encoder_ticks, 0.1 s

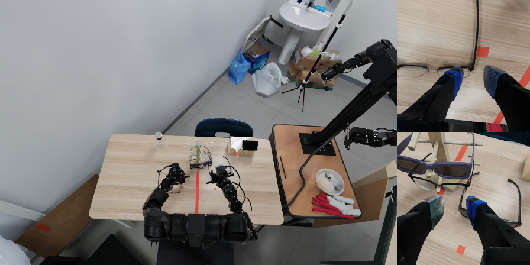R joints 1 26 -17 108 27 -2 -41, 346 -105 192, 78 32 -54, 36 -93 -3, 23. L joints -31 -19 37 72 -33 37 85, 303 118 74, 4 -2 -100, 18 -98 2, 23. Camera -117 7 1362, 53 -1 -85, 3 -100 3
2057,2346,1859,3282,2350,2027,1579,23,1693,1837,2471,2871,1674,2474,3015,23

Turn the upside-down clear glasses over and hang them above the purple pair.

2036,2356,1866,3295,2354,2032,1588,24,1686,1855,2483,2842,1682,2467,3000,24
